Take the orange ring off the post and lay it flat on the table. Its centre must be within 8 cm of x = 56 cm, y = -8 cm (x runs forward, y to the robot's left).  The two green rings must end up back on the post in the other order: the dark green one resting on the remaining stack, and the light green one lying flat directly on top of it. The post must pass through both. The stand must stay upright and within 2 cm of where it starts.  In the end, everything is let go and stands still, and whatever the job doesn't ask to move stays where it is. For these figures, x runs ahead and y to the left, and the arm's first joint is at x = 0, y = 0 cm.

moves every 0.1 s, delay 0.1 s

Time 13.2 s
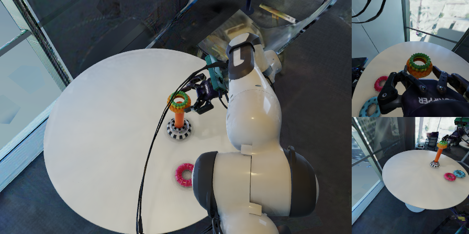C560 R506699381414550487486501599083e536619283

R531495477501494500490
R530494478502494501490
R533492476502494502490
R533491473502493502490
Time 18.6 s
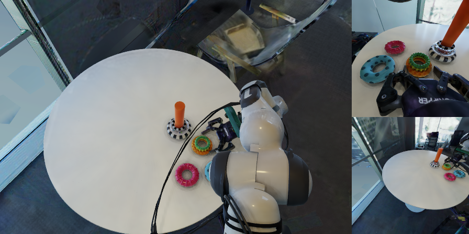C560 R531752363417550474470500595088e548645294

R498497497
R499495497
R499495497
R499495497
R499495497
R499495497
R502490498
R505486499
R501475498
R498465497
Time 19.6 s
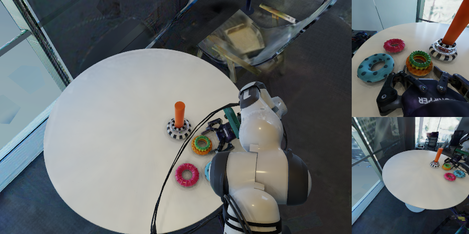C560 R531753363418550474470499595088e548645294

R494466495
R491470491
R488477487497500500500
R487482485496500500500
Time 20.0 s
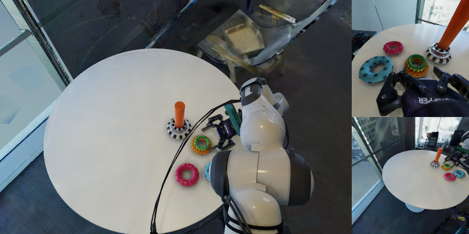C560 R530748365418551476470497595088e547642293

R490485486496500500500
R494487488496500500500
R497488490497500500500
R498488491
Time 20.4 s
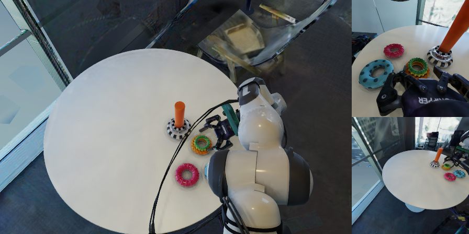C560 R528747363417550475469498595088e546641293

R498487492
R498487492
R498488493
R499490493
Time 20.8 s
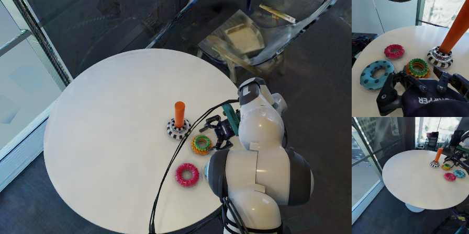C560 R528746362417550475470498595088e546640292

R499494494
R500498495
R501501497
R501502499
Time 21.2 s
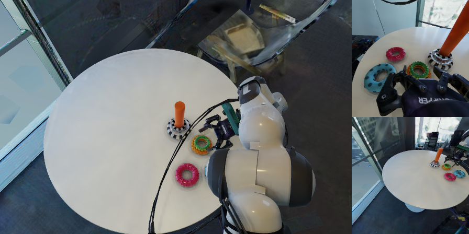C560 R527743361417550474470500595088e545637292

R501502500
R501502501
R501502502
R501502502
R501502502
R501502502
R501502502
R501502502
R500503502
R500504503
R500504503
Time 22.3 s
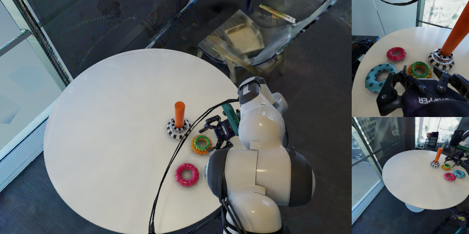C560 R527744360417550474470500595088e545637292

R500503503
R499501502
R499500502
hold
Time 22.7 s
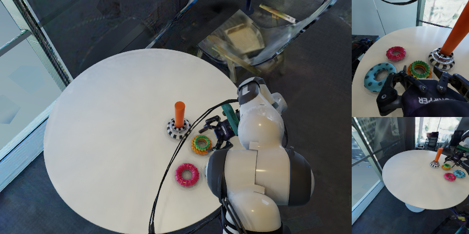C560 R527745361418550473470500595088e545638292

hold
hold
hold
hold
R500500500500501500462
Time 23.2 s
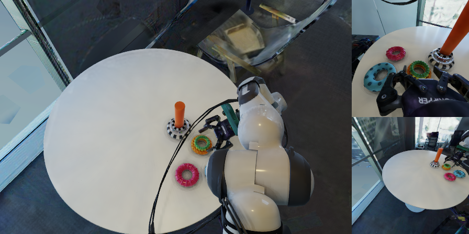C560 R527744361418550473469500595088e545638292

R500500500500501500462
R500500501500501500465
R500500501500501500475
R500500501500501500485
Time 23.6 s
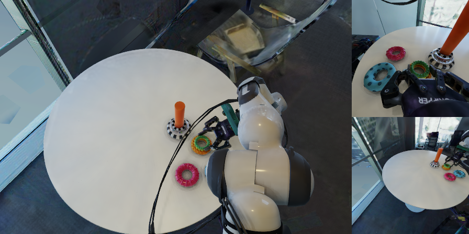C560 R527744361418550473469500595065e545638292

R500500501500501500487
R500500501500501500487
R500500501500500500487
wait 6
R500494500
R500488500
R499470500
R499452500
R498431499500502500490
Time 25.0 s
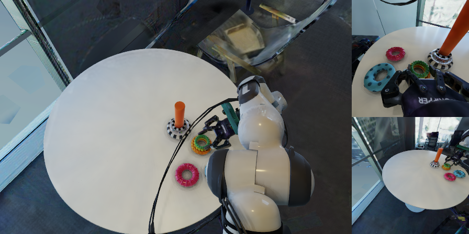C560 R527742362418550474470500595063e545637291

R498418498500503500490
R497411494500504499490
R495411491499505499490
R486419493499506499490
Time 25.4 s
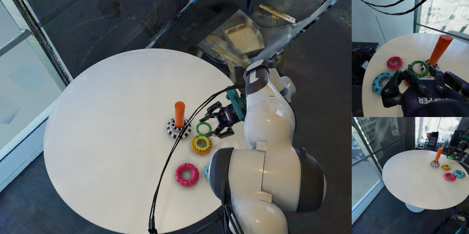C560 R527721366416550477473499596063e545627287

R477428497499506499490
R467451504498506500490
R461471511499506500490
R460488515499506500490
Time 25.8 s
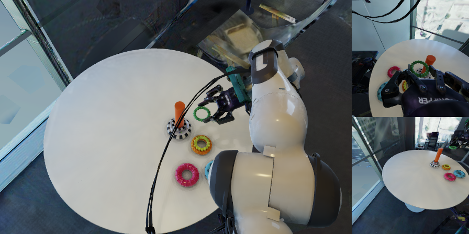C560 R522699370415550482479500598063e543616281

R471499511499504500490
R475505511500504500490
R480507513500504499490
R482508514500504499490
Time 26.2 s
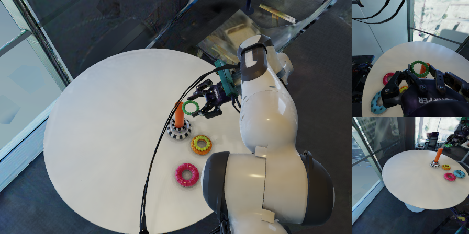C560 R513697374415549484482501598063e540615280

R483509513500503499490
R485508513
R488508512
R491506510
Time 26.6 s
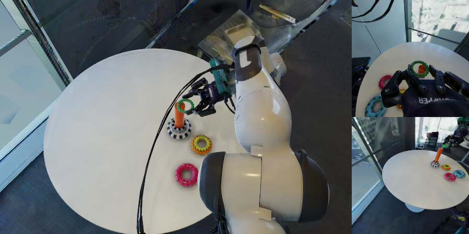C560 R508699377414549486484501599063e539616281

R492506510
R492505510
R491506511501502499490
R490506511
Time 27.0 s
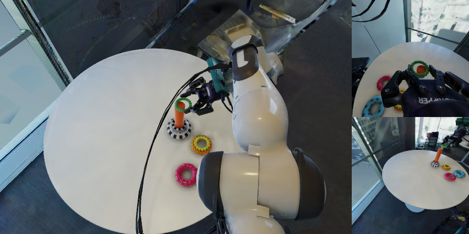C560 R506699379414549486484501599063e538618282

R492506509
R494505507
R496504505
R497503505
